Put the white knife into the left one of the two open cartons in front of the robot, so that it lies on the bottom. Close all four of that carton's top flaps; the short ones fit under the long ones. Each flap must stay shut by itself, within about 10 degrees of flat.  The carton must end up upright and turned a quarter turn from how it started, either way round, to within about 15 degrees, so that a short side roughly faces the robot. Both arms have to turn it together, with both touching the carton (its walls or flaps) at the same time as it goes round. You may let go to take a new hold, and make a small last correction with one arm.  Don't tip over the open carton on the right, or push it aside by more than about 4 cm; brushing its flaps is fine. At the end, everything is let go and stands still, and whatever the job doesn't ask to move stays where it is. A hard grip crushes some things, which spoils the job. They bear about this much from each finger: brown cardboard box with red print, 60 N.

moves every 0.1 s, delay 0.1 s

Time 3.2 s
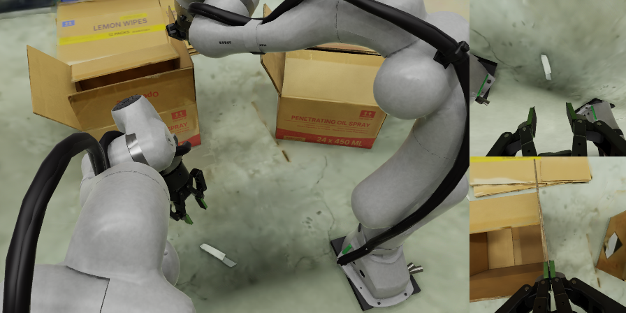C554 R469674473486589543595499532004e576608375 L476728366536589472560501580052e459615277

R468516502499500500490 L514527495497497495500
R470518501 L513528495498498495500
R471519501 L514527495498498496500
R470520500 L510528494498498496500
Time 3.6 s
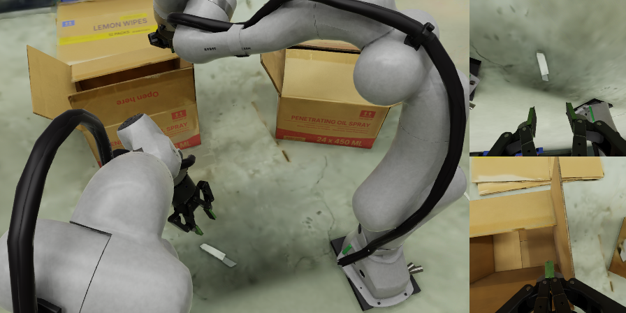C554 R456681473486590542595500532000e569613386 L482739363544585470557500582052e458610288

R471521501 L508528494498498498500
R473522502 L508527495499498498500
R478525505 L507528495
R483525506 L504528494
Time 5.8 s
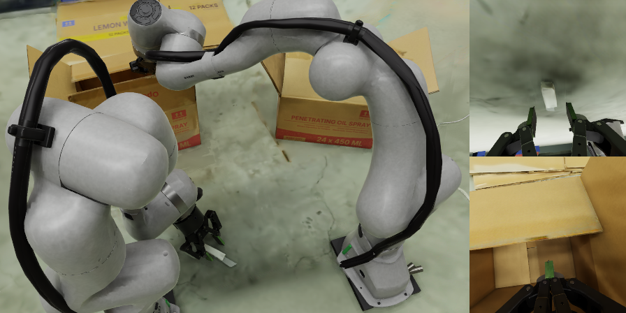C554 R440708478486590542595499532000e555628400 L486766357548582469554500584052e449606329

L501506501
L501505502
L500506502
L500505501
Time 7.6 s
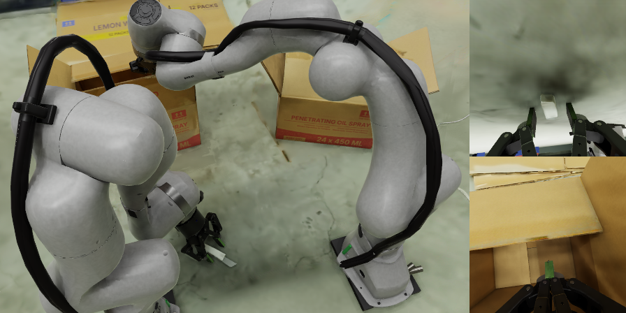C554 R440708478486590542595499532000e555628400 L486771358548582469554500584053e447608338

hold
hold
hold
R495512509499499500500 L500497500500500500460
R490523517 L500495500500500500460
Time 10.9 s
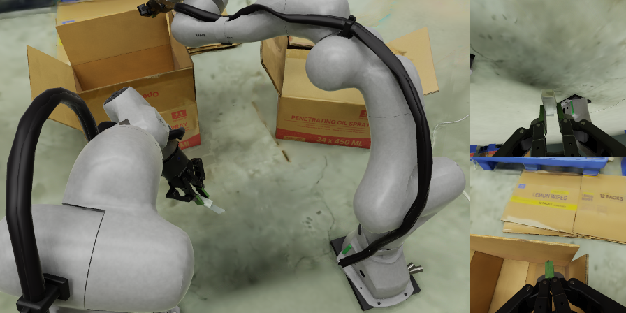C554 R439683518460574554582504556000e559636412 L479725378548583473549500587020e458609293

R507493492500490496500 L489482519499498500490
R512488491500488495500 L486474526500497500490
R510492493499492497500 L490483516e500498509
R507495492499492497500 L492484514500498501490
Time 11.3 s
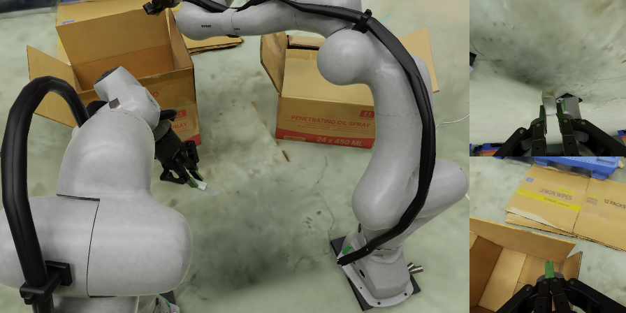C554 R442679515457576549574499567000e563632411 L475717386549583475545500589020e458608296

R509496493500490496500 L490481519499498501490
R513492492500489495500 L486473526500497501490
R510493495499493497500 L490483517
R507496495499492497500 L491485515499498501490
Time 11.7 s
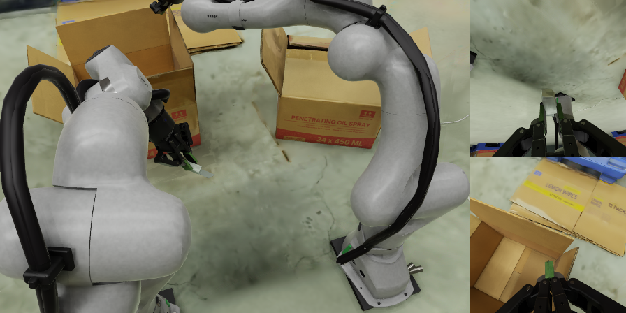C554 R446677512456579543565494576000e568630411 L472709394549584477542500591020e457607300

R509498495500489496500 L490481518499497501490
R513496495500488495500 L486474526500497501490
R510496496500493497500 L489483517
R508498495499493497500 L491485516499498501490
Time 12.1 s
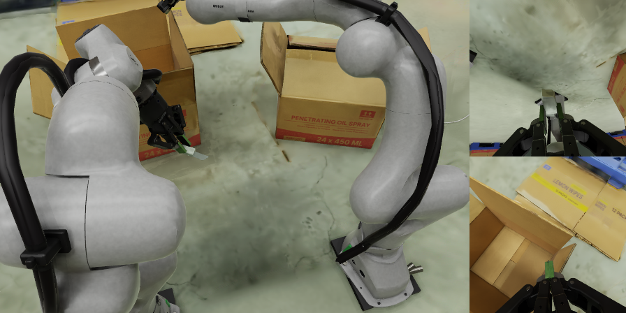C554 R450675511455581538553490584000e571628411 L468701402549585479538501592020e455606304

R510499496500490496500 L490481519499497501490
R515499498499488495500 L486474525500497501490
R510498498499492497500 L490483516
R508500498499492497500 L491485516500498500490
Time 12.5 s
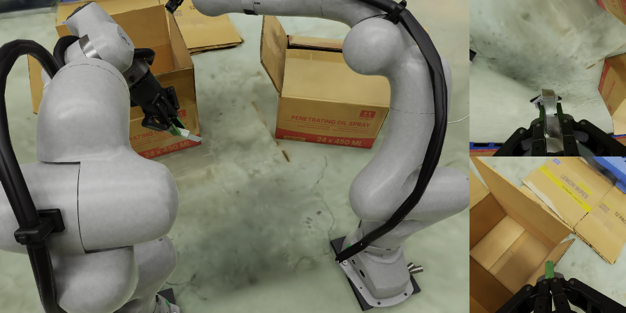C554 R454675509455583532542487590000e574627411 L465693410549585481535501594020e453605309

R510501499500489497500 L489482520500497501490
R514502500500488496500 L485474527500497501490
R510500500500492498500 L489483516
R507502498499492497500 L490487517499497501490
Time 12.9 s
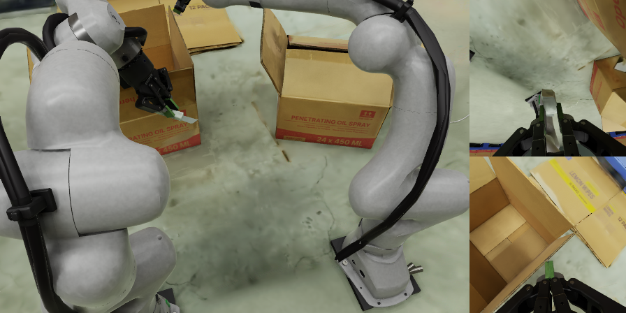C554 R459675509456586527528485595000e577628412 L461685418549586483532501595020e449605314

R510503499500490496500 L488486522500494502490
R516503502499489496500 L484480530500493502490
R510501501500492498500 L488487520499496501490
R507505499500492497500 L489492520499495501490
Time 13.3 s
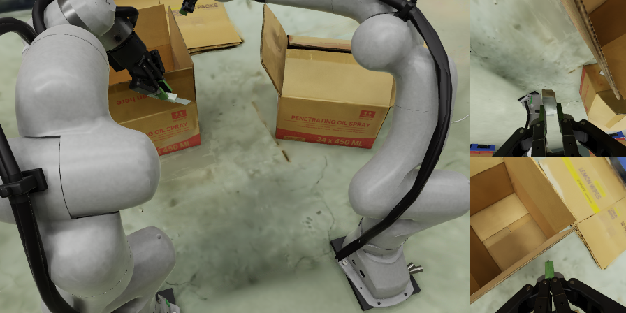C554 R463677509458588522515483597000e578628413 L457678427549586487524501597020e446605319

R507508499500490496500 L487492526500491502490
R512511501499488495500 L483489533501490503490
R508505503500492498500 L488493522500494502490
R501510502500496499500 L489495522500493502490
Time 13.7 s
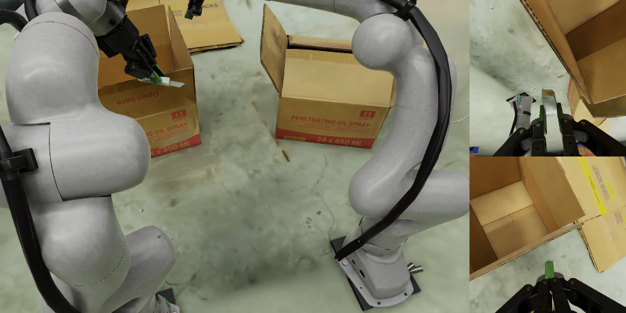C554 R467681509460590517500482598000e579630415 L453675437548588493513501599020e442605325

R495517501500497499500 L486496527500489503490
R494524503500497499500 L481495534501488503490
R496515505 L488497522500493502490
R495513504 L488502522500493502490
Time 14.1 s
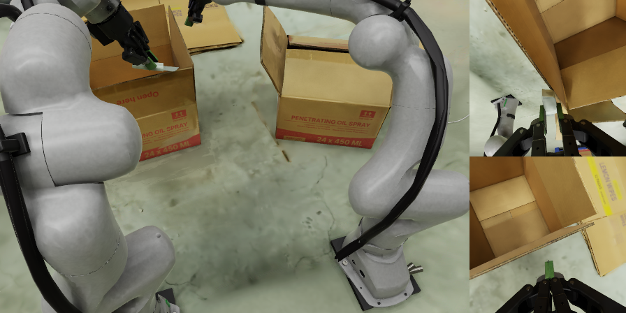C554 R466688510461591515496482598000e578632417 L448673448546589500499501600020e438606331

R493517503 L486505527500490503490
R491523504 L484508532500489503490
R494513504 L489520521500494502490
L494529511500497501490
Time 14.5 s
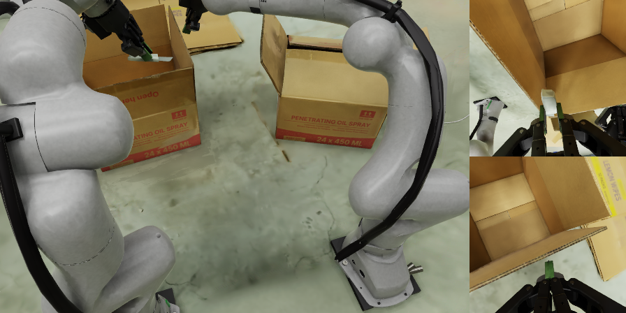C554 R463695511461591515496482598000e577635419 L443675459543590505486501599020e435608336

R501495500 L496529505
L500525494
L504523482
L504517484
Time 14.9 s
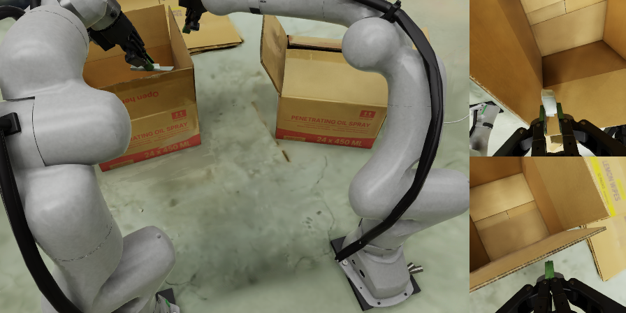C554 R463695511461591515496482598000e576635419 L443686459542590505485501599020e434608338

L504508481
L505501478
L507502472
L503501483
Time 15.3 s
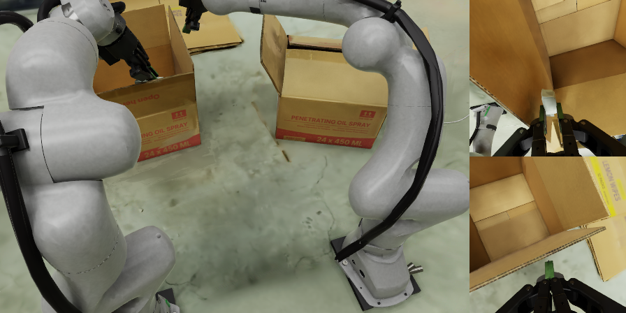C554 R463695511461591515496482598000e577635419 L447689450542591506485501599020e439606331

L501503489
L501505490
L502504487
L501502489
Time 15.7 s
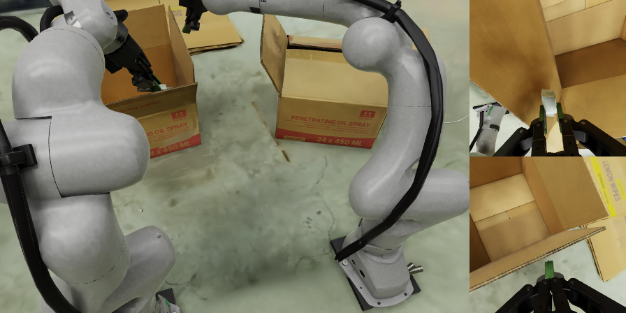C554 R463695511461591515496482598000e577635419 L448690444542591506484501599020e442605325

L501502492
L500503493
L500502493
L500502492
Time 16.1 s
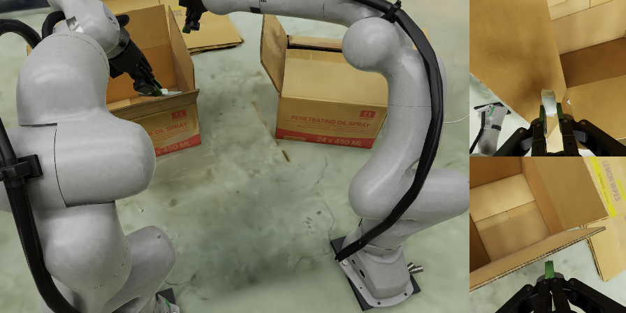C554 R463695511461591515496482598000e577635419 L449691441542591506484501599020e444605322

L501502493
L500501496
hold
L498501500
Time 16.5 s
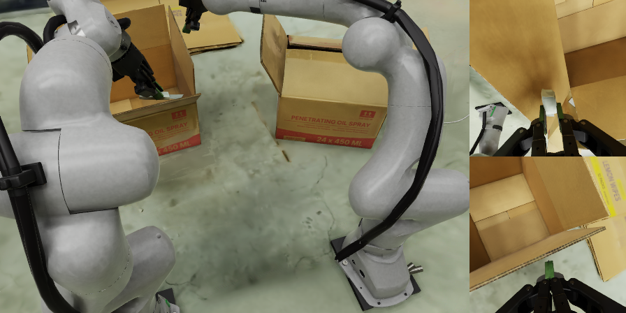C554 R463695511461591515496482598000e577635419 L450691439542591506484501599020e446605320

L498501500
L498501500
hold
hold
hold
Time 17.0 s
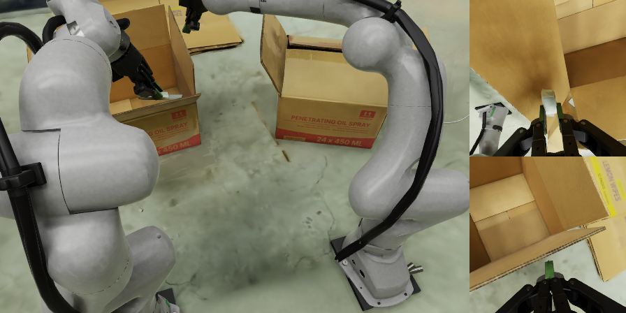C554 R463695511461591515496482598000e577635419 L450692439542591506484501599020e445605321

L495503514
L491505528500500501490
L489507538
L494504524
L494502521500500502490
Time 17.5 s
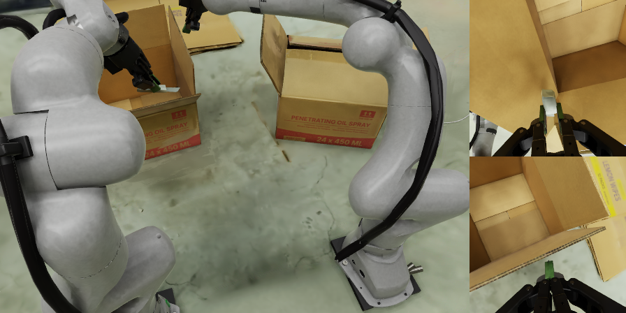C554 R463695511461591515496482598000e577635419 L447694449542591506484500599020e439606330

L492503526
L490506537
L493506524
L494506521
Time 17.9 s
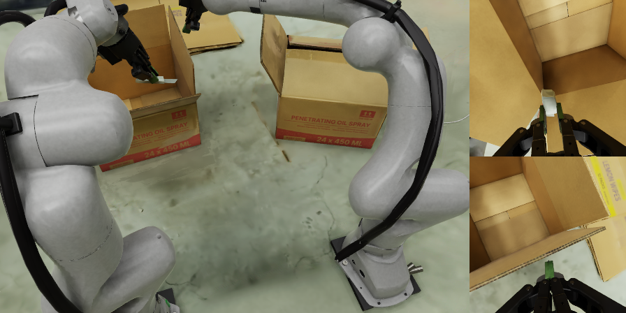C554 R463695511461591515496482598000e577635419 L444696460541591507484500599020e433609340

L494508523500500502490
L491515534
L493512523
L494512516
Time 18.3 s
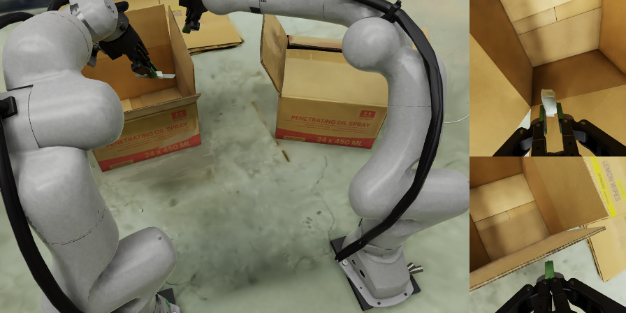C554 R463695511461591515496482598000e577635419 L441701470540592507485499599020e428613349

L494518515
L493529523499500501490
L495520517
L496517510
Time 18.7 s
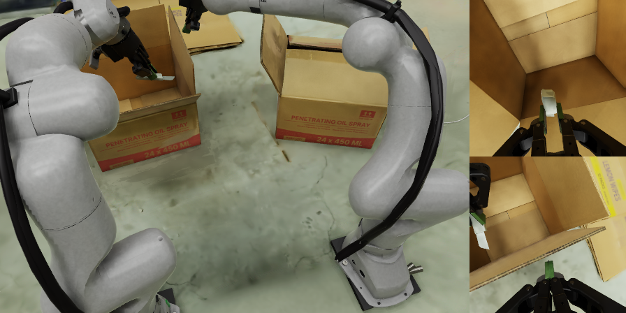C554 R463695511461591515496482598000e577635419 L440710477539592506485500599020e424619357

L496521506
L496536510
L498524509
L498519505
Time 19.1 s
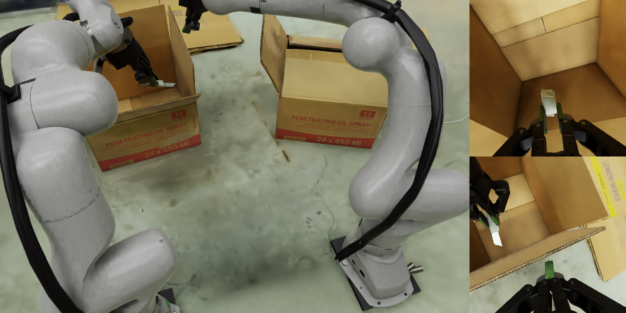C554 R463695511461591515496482598000e577635419 L439721481539592506485500599020e422623362

L497523502
L497538503
L498526504
L498519503
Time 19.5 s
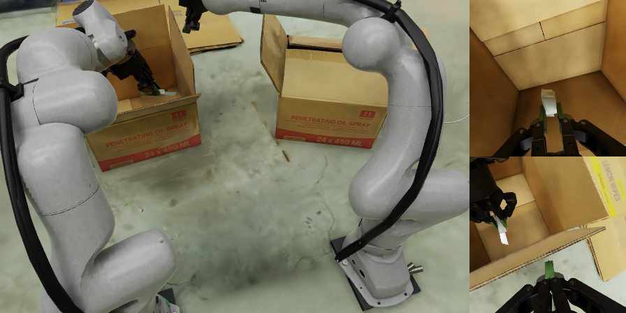C554 R463695511461591515496482598000e577635419 L438732482539592506485500599020e420627367

L498522502
L498537503
L499526504
L498520503
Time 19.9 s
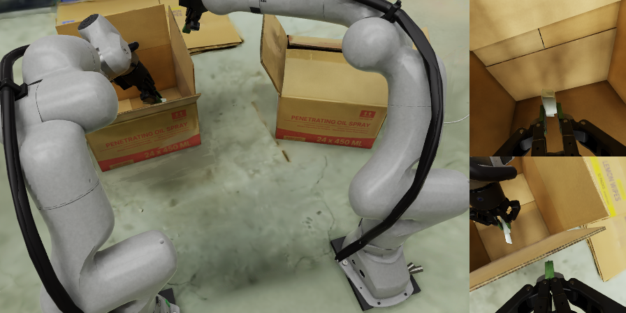C554 R463695511461591515496482598000e577635419 L438743482539592506485500599020e419632371

L498523503
L498538503
L499526504
L498513503
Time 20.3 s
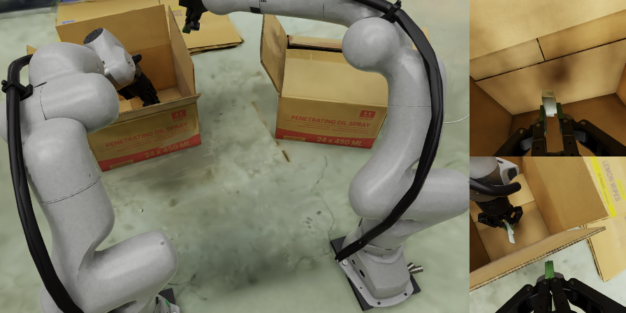C554 R463695511461591515496482598000e577635419 L438755483539592506485500599020e418637375

L498510501
L499519500
L499520502
L499508502
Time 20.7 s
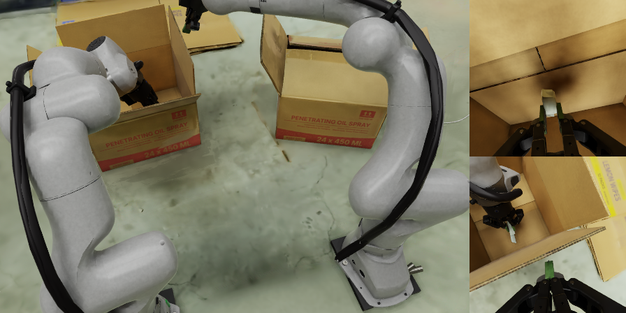C554 R463695511461591515496482598000e577635419 L437762483539592506485500599020e417640377

L499500502
L499497501500500501520
L499497500500500501520
L499490500500500500520
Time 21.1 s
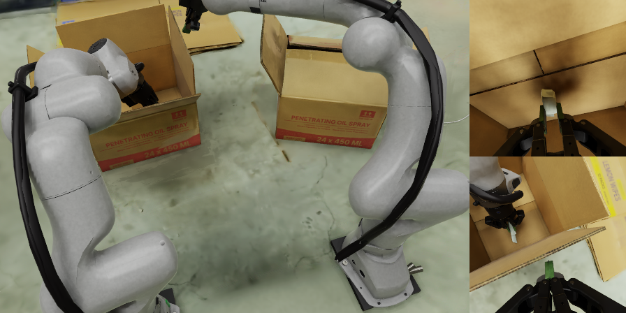C554 R463695511461591515496482598000e577635419 L437763484538592506485500599024e417641377

L499484500500500500512
L499466499
L500453498
L500446498
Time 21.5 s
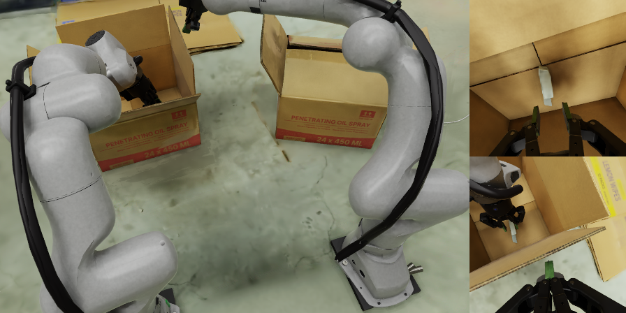C554 R463695511461591515496482598000e577635419 L437753484538592506485499599040e419637375

L500449498
L499453499500501500500
L499451499501503501500
L497449498503506502500
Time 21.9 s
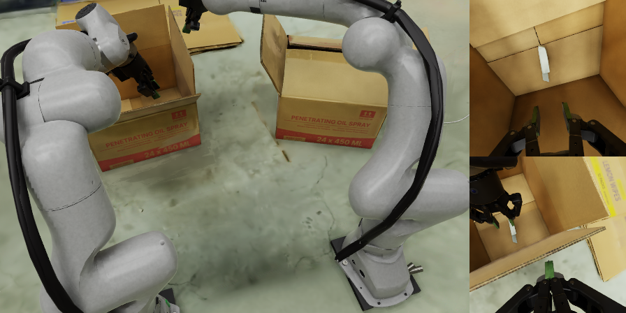C554 R463695511461591515496482598000e577635419 L437732484537593507486498599040e421628368

L495450497504509503500
L493451497505511504500
L494451497506512505500
L497471498504507503500
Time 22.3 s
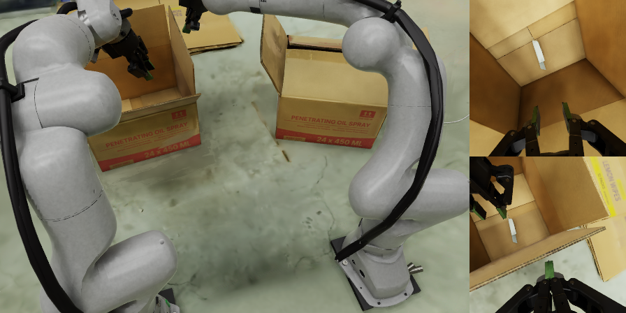C554 R463695511461591515496482598000e577635419 L435711483533594509501491600040e424622362

L498492498
L499506500
L499502501
L500497500
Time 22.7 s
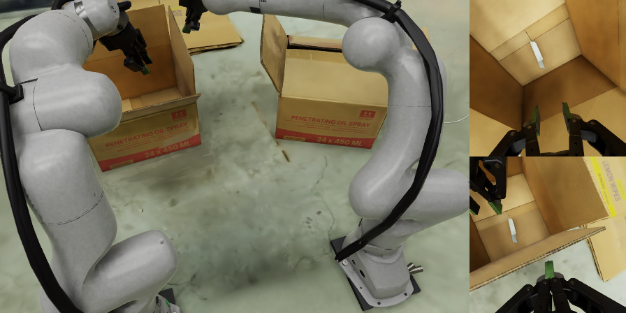C554 R463695511461591515496482598000e577635419 L435707483532594509505489599040e425620359

hold
hold
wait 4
L488495494500499500493
L475490487500497501493
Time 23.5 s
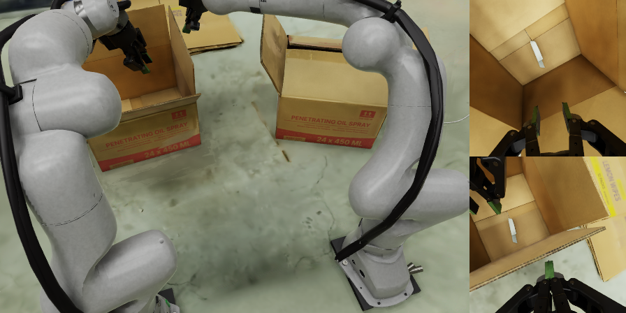C554 R463695511461591515496482598000e577635419 L434706483532594509504489599039e424620359

L467485481500497501500
L483490487
L486493489501498500494
L479492488501497500494
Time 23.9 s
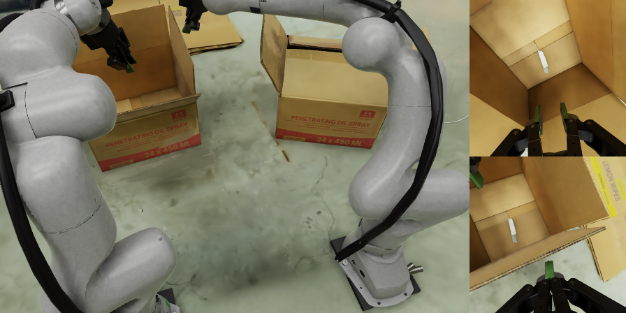C554 R463695511461591515496482598000e577635419 L424702478531595511501488599032e424617354

L468486482501496500495
L482490487
L486493489500499500493
L481491488500498501494
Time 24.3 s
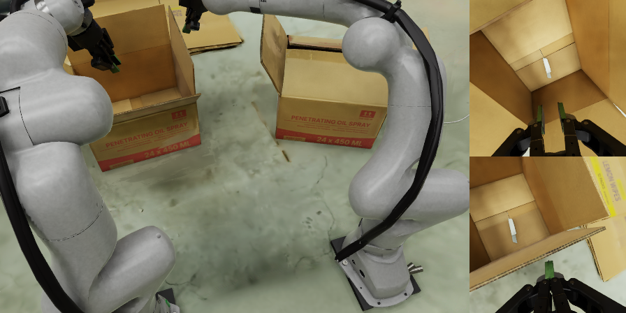C554 R463695511461591515496482598000e577635419 L415698473530595513497488599025e424614349

L468485482501496501500
L482490487
L486493489501499500493
L480491488500498500493
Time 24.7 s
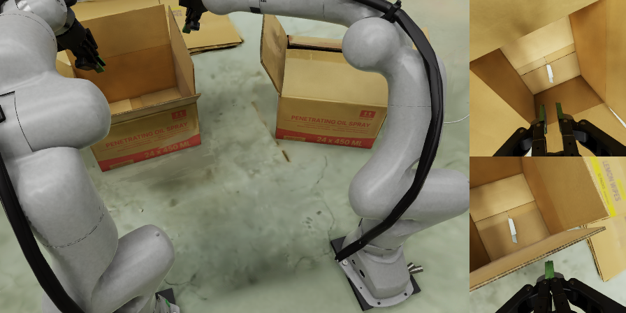C554 R463695511461591515496482598000e577635419 L405693468528595514493487599019e424612345

L468486482501496501495
L482490487
L487492490501499500494
L480491488500498500494
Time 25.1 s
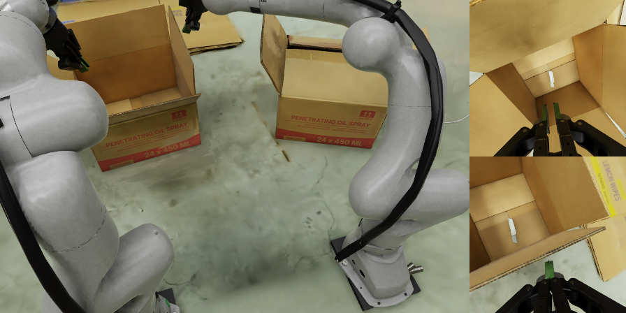C554 R463695511461591515496482598000e577635419 L396689463527595516489486598012e424611342

L468486482501497500500
L483490488
L486494491501498500495
L478494488500497501495
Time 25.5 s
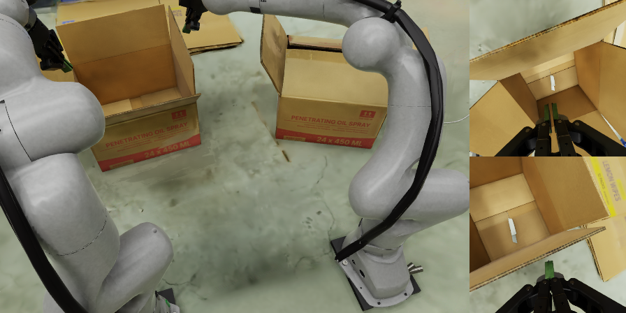C554 R463695511461591515496482598000e577635419 L387686458526595518486485598006e423610340

L466491482501496501500
L481493488
L484499492501499500500
L477502489500498500500
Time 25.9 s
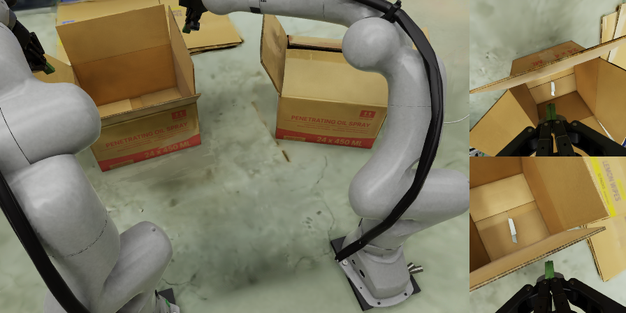C554 R463695511461591515496482598000e577635419 L376683454524595520482485597001e422610338

L465502484501496501498
L480500491
L484502494501499500498
L477505491500498500498
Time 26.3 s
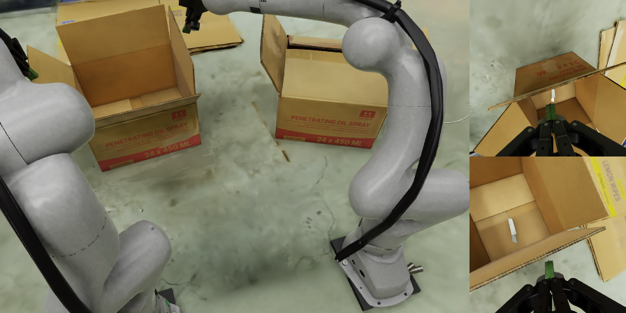C554 R463695511461591515496482598000e577635419 L366684449522595521479484596001e420610337

L464508485501496501498
L480504492
L492514499
L494527502500499500498
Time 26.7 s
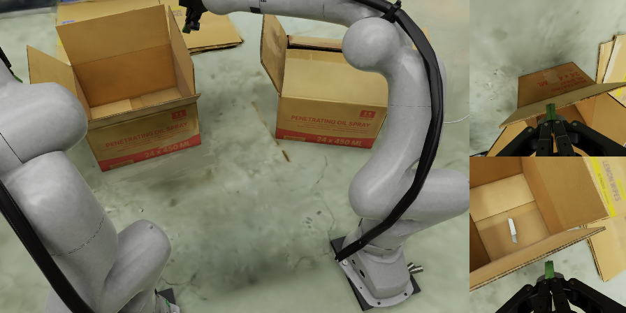C554 R463695511461591515496482598000e577635419 L356687445520595522475483595002e418611338

L490529500
L504523505
L519517509
L519516508
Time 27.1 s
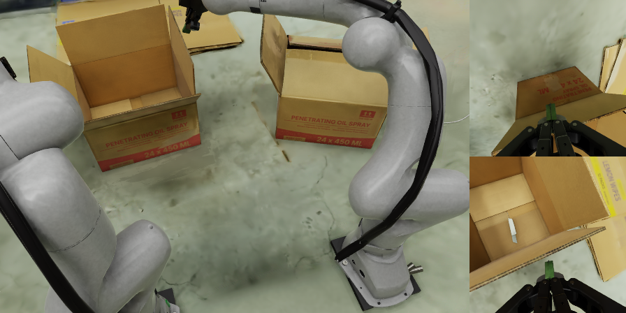C554 R463695511461591515496482598000e577635419 L356697447520595522475484595002e416612339

L521503506
L526488506
L534486508
R490498491499499499500 L534491508
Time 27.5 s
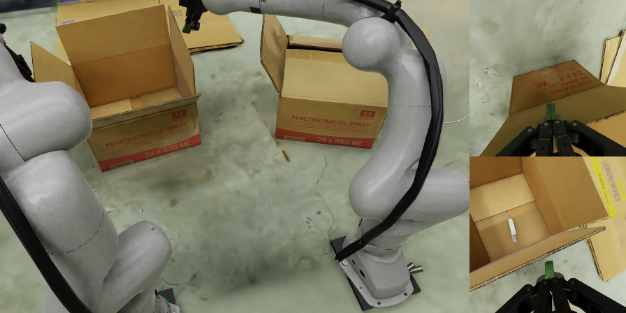C554 R463695511461591515496482598000e576635419 L365697451520595523474482595001e420611339

R480496483498499499500 L532495507
R475494480498500498500 L533495507
R476500486 L535500507
R475507490 L532502509
